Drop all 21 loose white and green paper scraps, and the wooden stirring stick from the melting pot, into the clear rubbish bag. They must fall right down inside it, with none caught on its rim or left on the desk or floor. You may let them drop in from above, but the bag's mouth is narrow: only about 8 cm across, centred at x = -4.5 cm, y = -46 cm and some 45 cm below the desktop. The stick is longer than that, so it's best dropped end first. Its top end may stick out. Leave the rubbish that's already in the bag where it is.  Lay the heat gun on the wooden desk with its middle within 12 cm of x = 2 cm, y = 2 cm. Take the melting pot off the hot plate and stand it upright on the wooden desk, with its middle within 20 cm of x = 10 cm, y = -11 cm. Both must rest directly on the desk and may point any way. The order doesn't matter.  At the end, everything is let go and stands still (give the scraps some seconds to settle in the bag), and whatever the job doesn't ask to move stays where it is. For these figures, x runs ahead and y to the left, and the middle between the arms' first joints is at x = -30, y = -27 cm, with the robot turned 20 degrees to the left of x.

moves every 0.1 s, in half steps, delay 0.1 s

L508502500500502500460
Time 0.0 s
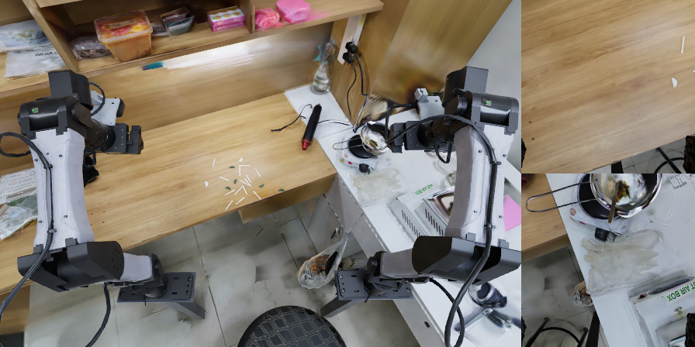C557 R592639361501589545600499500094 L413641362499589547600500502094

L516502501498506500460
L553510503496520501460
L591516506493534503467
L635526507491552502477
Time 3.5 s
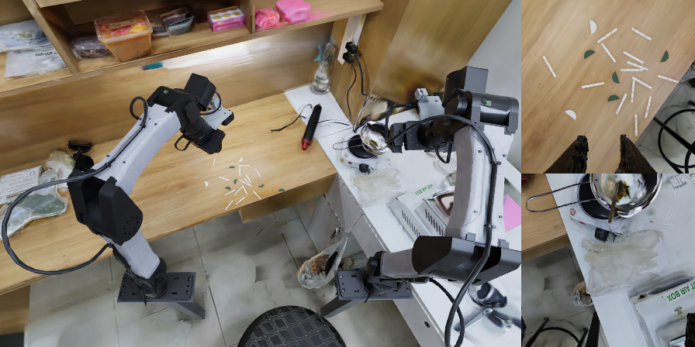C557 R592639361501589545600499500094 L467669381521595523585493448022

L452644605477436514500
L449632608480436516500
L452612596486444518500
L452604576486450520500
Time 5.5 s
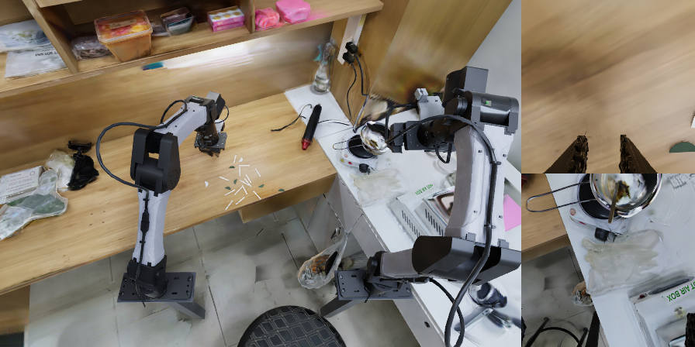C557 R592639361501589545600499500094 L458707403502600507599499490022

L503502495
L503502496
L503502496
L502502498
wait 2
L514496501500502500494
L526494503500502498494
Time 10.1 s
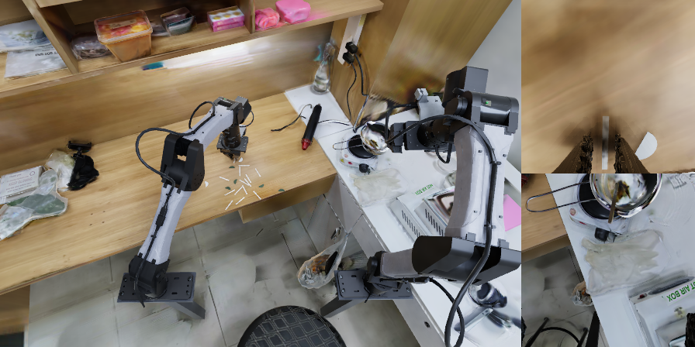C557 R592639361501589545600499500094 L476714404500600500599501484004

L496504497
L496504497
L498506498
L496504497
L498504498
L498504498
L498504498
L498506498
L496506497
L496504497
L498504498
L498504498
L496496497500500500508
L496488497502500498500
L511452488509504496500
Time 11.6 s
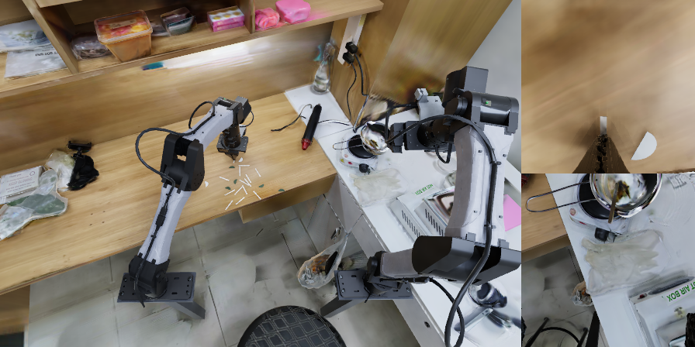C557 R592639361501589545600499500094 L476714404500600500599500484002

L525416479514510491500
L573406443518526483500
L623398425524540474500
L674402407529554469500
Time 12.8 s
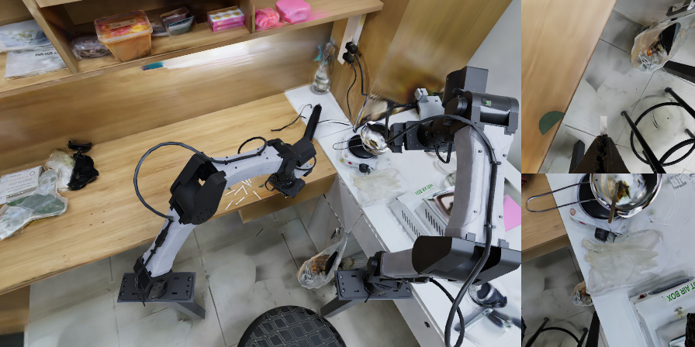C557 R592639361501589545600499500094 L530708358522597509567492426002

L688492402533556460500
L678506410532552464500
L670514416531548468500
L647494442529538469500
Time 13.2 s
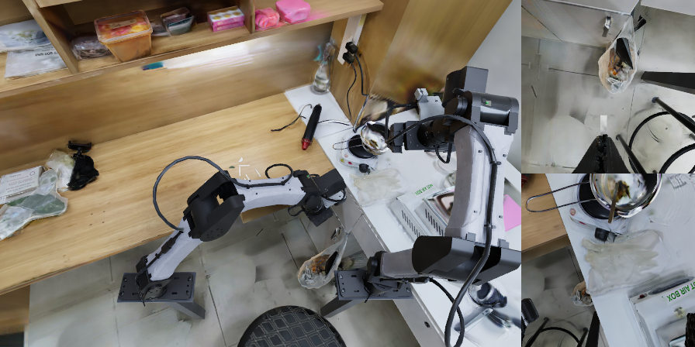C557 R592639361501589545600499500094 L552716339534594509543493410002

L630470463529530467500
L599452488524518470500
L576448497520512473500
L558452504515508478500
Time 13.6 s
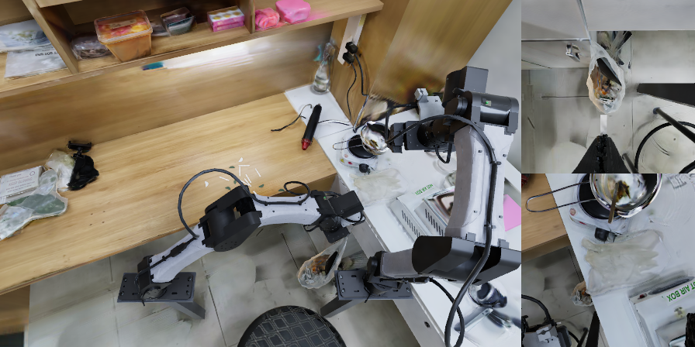C557 R592639361501589545600499500094 L563718334541591512533498406002

L549456502512506480500
L547458501510506482500
L545458499510506482500
L543458499510506482500
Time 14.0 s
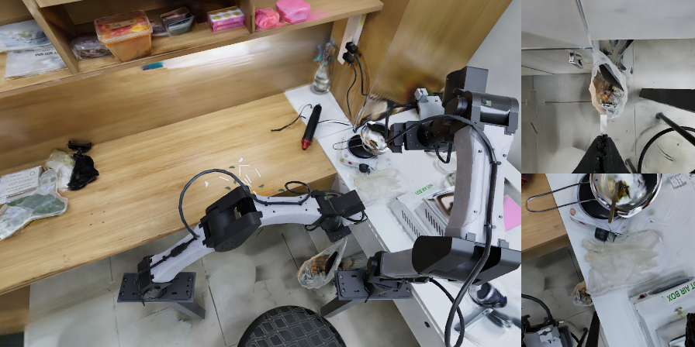C557 R592639361501589545600499500094 L564718335541590513533498405002

L543458499510506482500
L539462498508506483500
L529468498506504489500
L516480499504502493500
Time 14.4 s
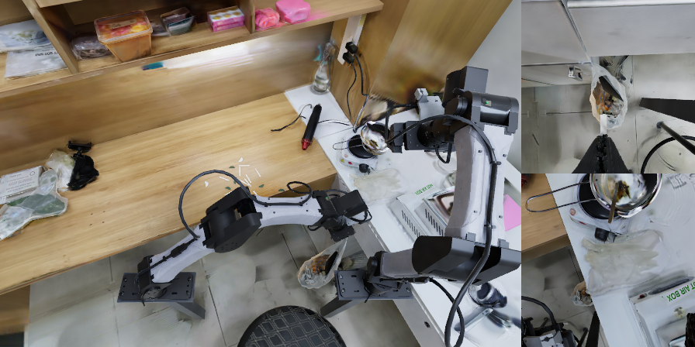C557 R592639361501589545600499500094 L569714334547587515530500405002

L506490501
hold
L496500501
L496500499
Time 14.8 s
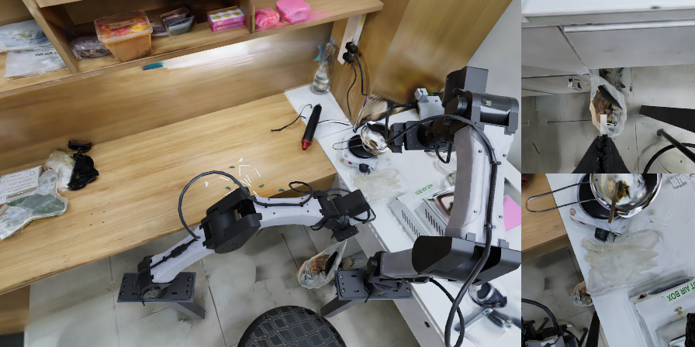C557 R592639361501589545600499500094 L570713334549586515530500405002

hold
hold
hold
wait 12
L493494505500502502519
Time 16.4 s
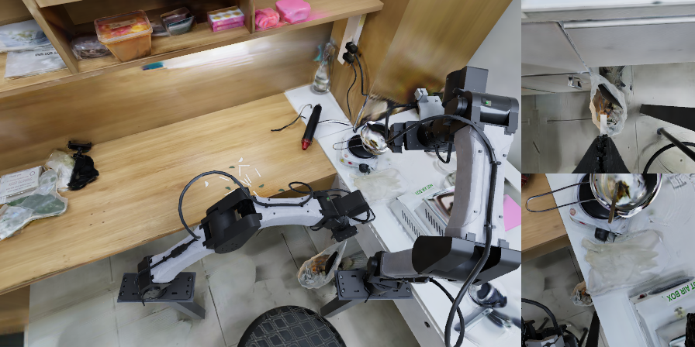C557 R592639361501589545600499500094 L570713334548586515530500405002

L486492507502502502519
L450480524504508509511
L419466538507514514500
L385436564511522517500
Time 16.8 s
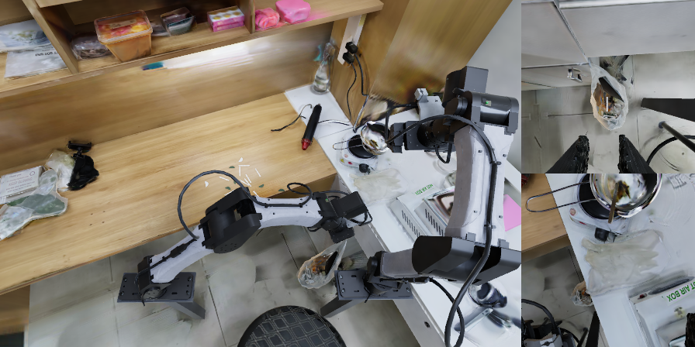C557 R592639361501589545600499500094 L563716334544589514527502404020

L362414586513528517500
L344414593512532521500
L336428581509538524500
L333456568506544530500
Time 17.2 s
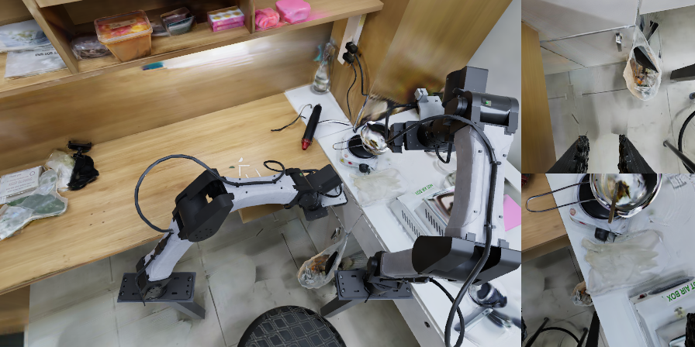C557 R592639361501589545600499500094 L541702352537591520519514403020

L327476556503548533500
L325494556499550535500
L323502556497550534500
L325506556498550532500
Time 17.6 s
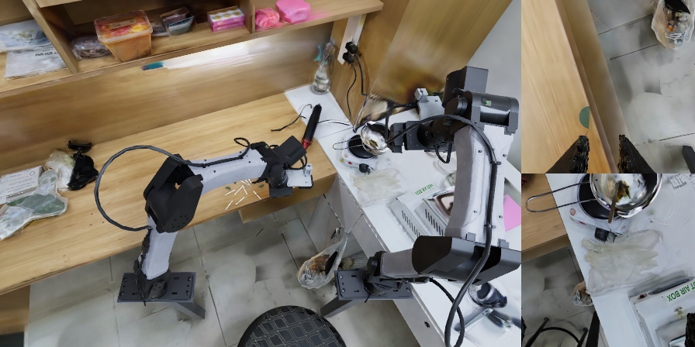C557 R592639361501589545600499500094 L513699366524595519500520402020

L326506554496552530500
L332504551494552529500
L336502552494552527500
L353512539490548527500
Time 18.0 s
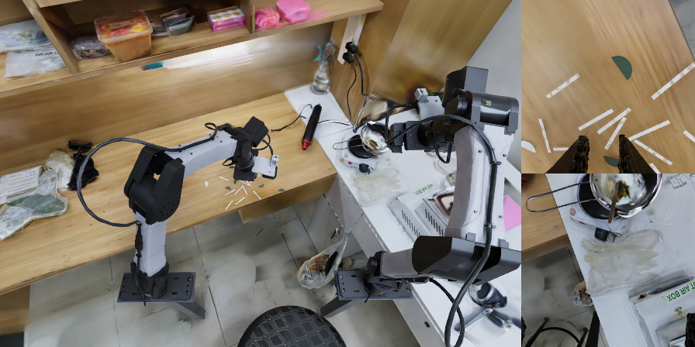C557 R592639361501589545600499500094 L486701380513598517480519404020

L369522530487544526500
L410536510483536523500
L444550495478528520500
L474550487479520514500
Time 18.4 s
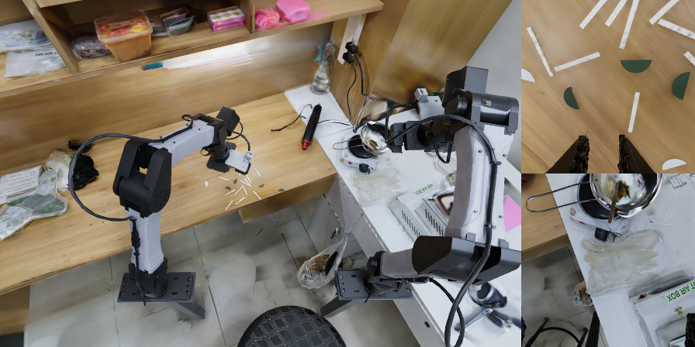C557 R592639361501589545600499500094 L469704385505599514465515408020

L485540485480512510500
L491522484485508505500
L493514486487506505500
L493512486487504503500
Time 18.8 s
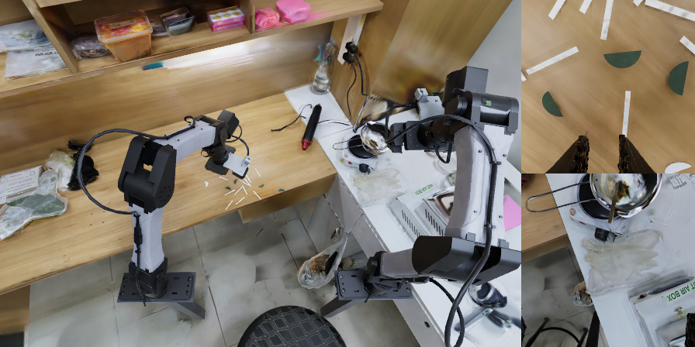C557 R592639361501589545600499500094 L468707385504599511460511409020

L493512486487502503500
L493512486487502503500
L492512488489502504500
L494510489491502502500
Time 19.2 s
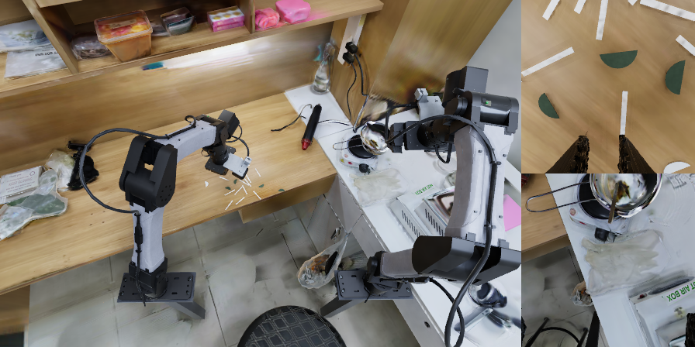C557 R592639361501589545600499500094 L468708384502600508459508409020

L495504493
hold
hold
hold
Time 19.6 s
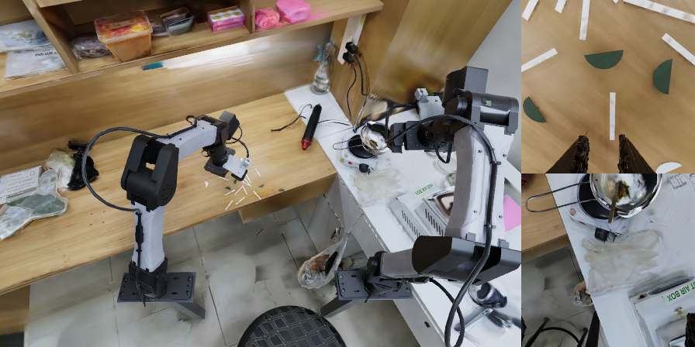C557 R592639361501589545600499500094 L467708383501600505458506409020

hold
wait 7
L505512497498498500500
L507522495495496503500
L506530493493496503500
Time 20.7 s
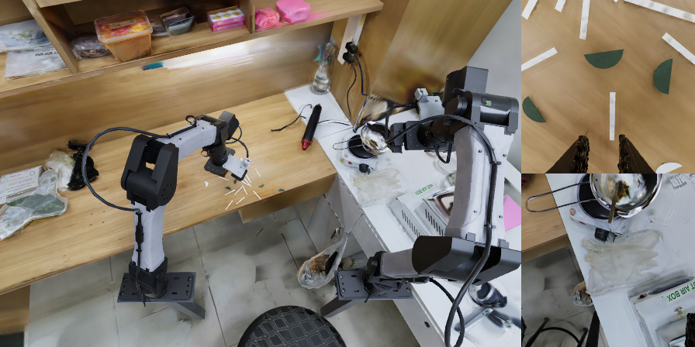C557 R592639361501589545600499500094 L467710383501600504459504409020

L506532493491496504500
L503524495493496503500
L505518495
L506508493
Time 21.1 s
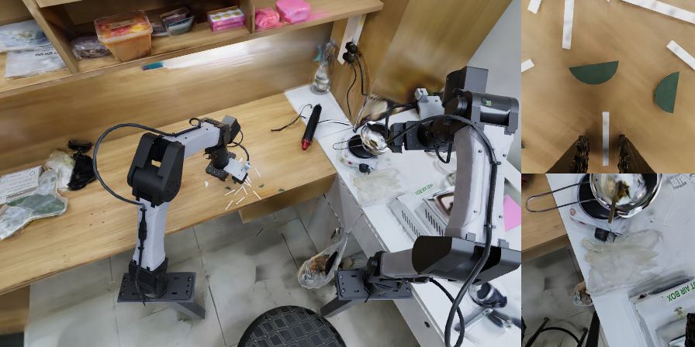C557 R592639361501589545600499500094 L467714382499600500459500409020

L506506493
L504508493
L504508493
L506506493
L503506495
L501506496
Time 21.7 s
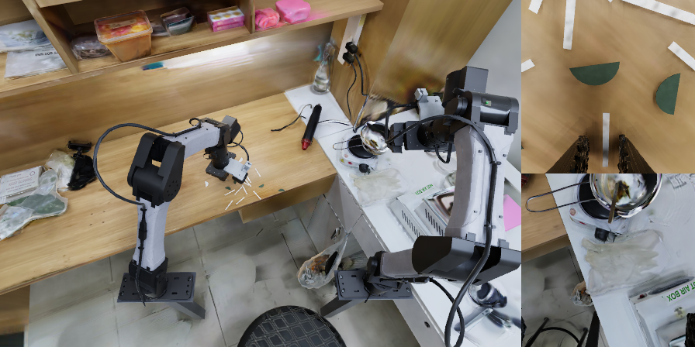C557 R592639361501589545600499500094 L467714382499600500460500408020

L499506496
L501506496
L499506496
L499506496
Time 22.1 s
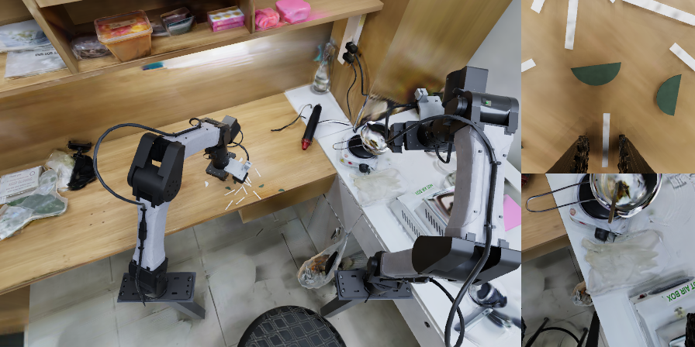C557 R592639361501589545600499500094 L467714382500600500461500408020

L499506496
L499506496498502502479
L499506496498502502479
L497506493498502502494
L497506493
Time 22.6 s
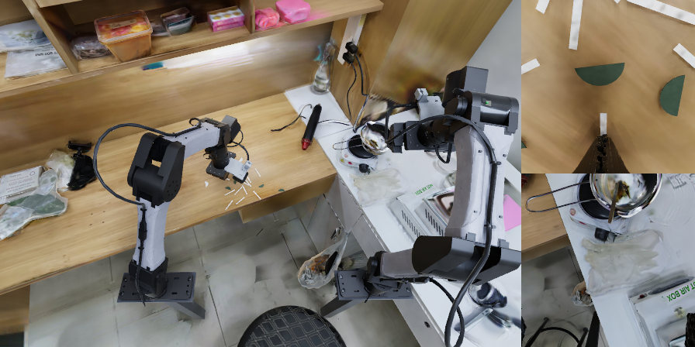C557 R592639361501589545600499500094 L467714383500600501461500408002

L497506493
L497506493
L497506493
L497506493
L497506493
L497506493
L497506493
L497506493
L497506493
L497506493
L497498493500502502508
L497490493502502500500
L511454488509498494500
L524418480518496489500
L576408456518486481500
L630398451522476472500
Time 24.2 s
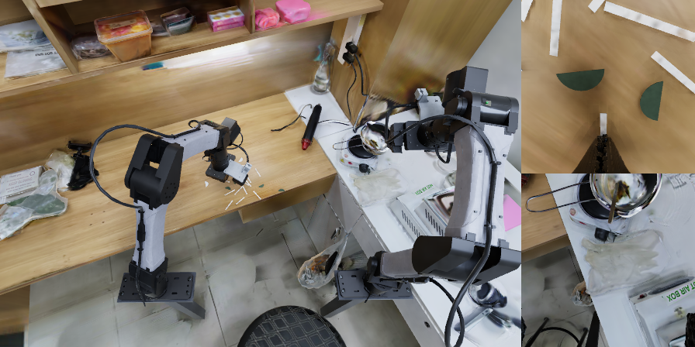C557 R592639361501589545600499500094 L469712378501600502463502407002

L669410443519468465500
L680432439514460462500
L678444438508454461500
L677444444506450460500
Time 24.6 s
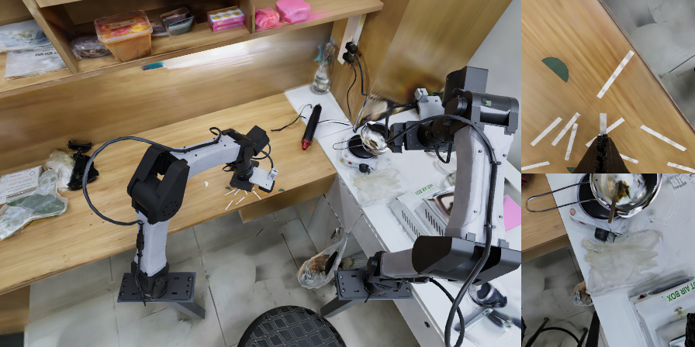C557 R592639361501589545600499500094 L496706364512599507474510404002

L682448447505450458500
L691452453503450456500
L697474457501450455500
L695492454499452457500
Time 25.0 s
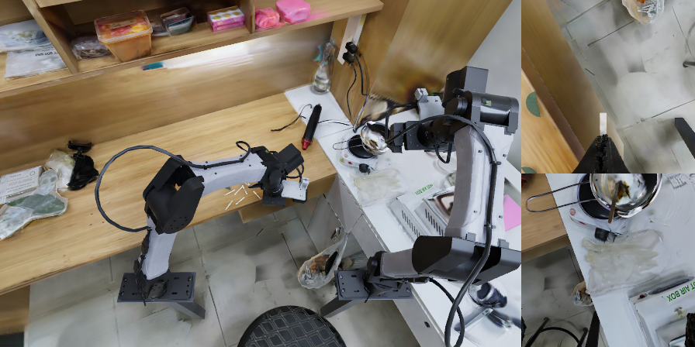C557 R592639361501589545600499500094 L522705351523597508493510401002

L695500454497452456500
L699500457499454455500
L691492466499456453500
L681486472501458453500
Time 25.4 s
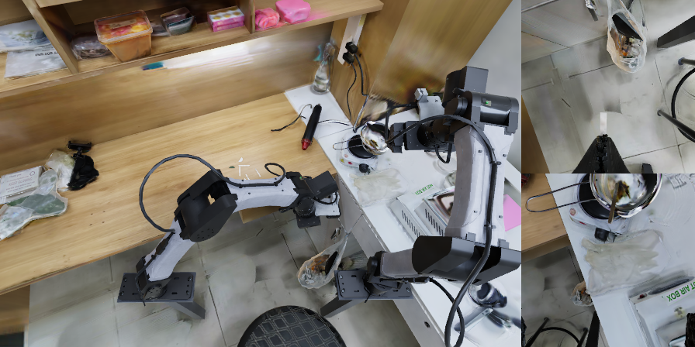C557 R592639361501589545600499500094 L547715337533594507511504401002

L649474488502462460500
L626466501505468464500
L591456516508474471500
L567450524511480474500
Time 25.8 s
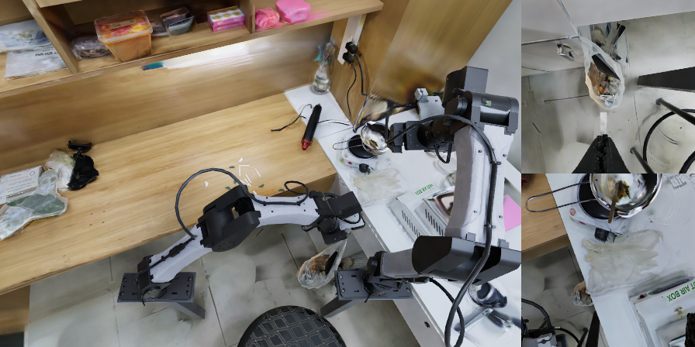C557 R592639361501589545600499500094 L563719331541591508524498403002

L549448528513486478500
L545448528512490480500
L542450525514494482500
L541450527514494482500
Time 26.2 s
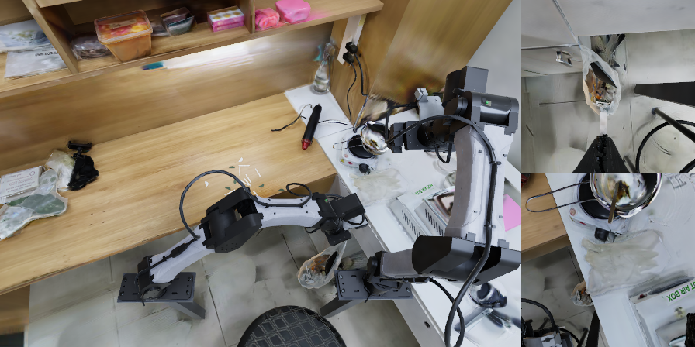C557 R592639361501589545600499500094 L564719331542590509528497404002

L540452524514494482500
L540452524514494482500
L534458521511496484500
L523470515509498487500
